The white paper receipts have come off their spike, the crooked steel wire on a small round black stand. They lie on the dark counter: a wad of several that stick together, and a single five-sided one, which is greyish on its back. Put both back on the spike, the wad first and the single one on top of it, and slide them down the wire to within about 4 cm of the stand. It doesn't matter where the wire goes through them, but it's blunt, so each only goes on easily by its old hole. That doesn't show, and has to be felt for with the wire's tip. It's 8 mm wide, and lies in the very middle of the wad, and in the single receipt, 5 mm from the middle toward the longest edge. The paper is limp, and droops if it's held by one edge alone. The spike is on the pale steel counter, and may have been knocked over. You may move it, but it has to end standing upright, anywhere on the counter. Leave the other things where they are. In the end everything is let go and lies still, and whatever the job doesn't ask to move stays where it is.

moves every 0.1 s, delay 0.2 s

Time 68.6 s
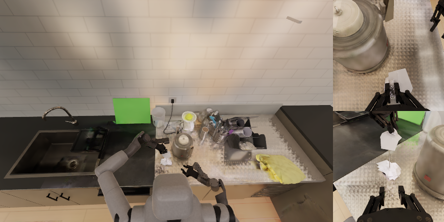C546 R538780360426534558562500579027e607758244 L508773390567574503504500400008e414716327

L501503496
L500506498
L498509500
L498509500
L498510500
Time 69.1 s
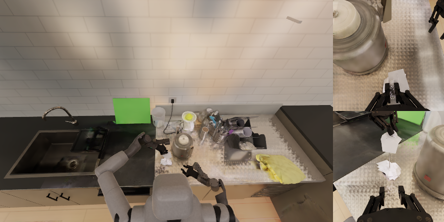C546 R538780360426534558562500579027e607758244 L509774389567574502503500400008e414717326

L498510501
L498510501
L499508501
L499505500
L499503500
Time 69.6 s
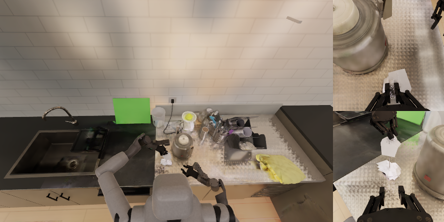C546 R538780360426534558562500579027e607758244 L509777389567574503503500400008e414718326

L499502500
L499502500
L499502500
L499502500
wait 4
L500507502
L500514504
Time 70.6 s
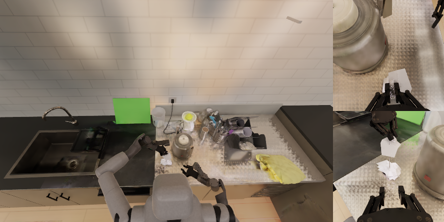C546 R538780360426534558562500579027e607758244 L509778389567574503504500400008e414719326

L500521502
L499523501
L499525499
L500525499
L500525499
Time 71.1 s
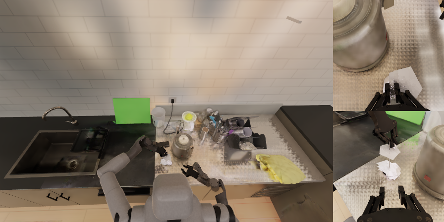C546 R538780360426534558562500579027e607758244 L508787390567574503504501400008e416722327

L499524500
L499515500
L500512499
L500512500
L500513499e503511498
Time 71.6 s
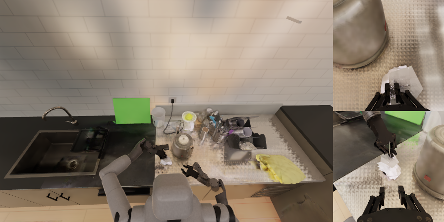C546 R538780360426534558562500579027e607758244 L508797390567574503504500400008e417726326

L500510500e503509498
L502506500
L502505500
L501506500
L501507500
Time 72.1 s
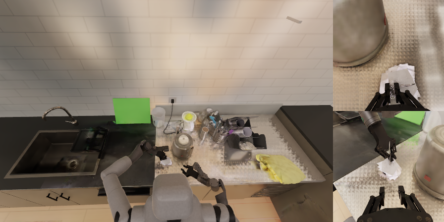C546 R538780360426534558562500579027e607758244 L508802390567574503504500400008e419729326

L500504501500500500514
L500501502
L500499503500500499508
L501499503
L501499502
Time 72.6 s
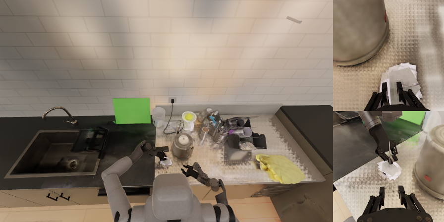C546 R538780360426534558562500579027e607758244 L508805391567574503504500400019e419730326

L502499500
L501498500
L501498500
hold
hold
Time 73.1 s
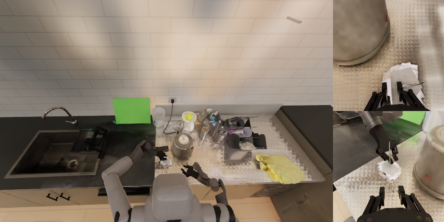C546 R538780360426534558562500579027e607758244 L508805391567574503504500400019e419730326

hold
L488491500
L475483500
L466477501
L466476499
L464472497501500501517
L463468495500500501517
L462466495500499500525
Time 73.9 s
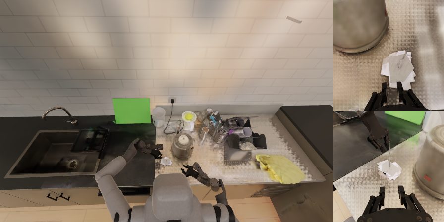C546 R538780360426534558562500579027e607758244 L496797391567574502503500400019e412726323

L462467495501499500516
L477481497501499500509
L493493500
hold
hold
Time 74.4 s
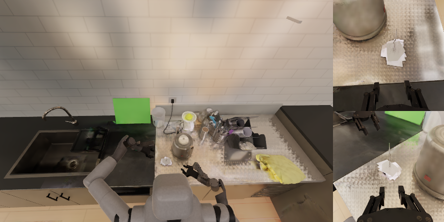C546 R538780360426534558562500579027e607758244 L479782389567574503504500400049e402718315

hold
hold
hold
hold
hold
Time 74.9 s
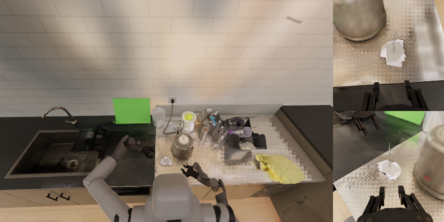C546 R538780360426534558562500579027e607758244 L479782388567574503504500400049e402718315

hold
hold
hold
hold
hold
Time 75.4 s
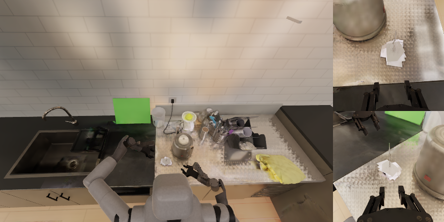C546 R538780360426534558562500579027e607758244 L479782388567574503504500400049e402718315

hold
hold
hold
hold
hold
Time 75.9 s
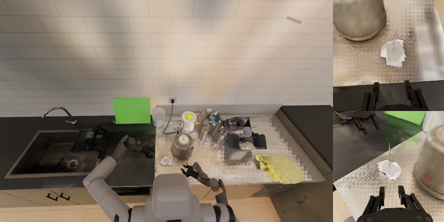C546 R538780360426534558562500579027e607758244 L479782388567574503504500400049e402718315

done
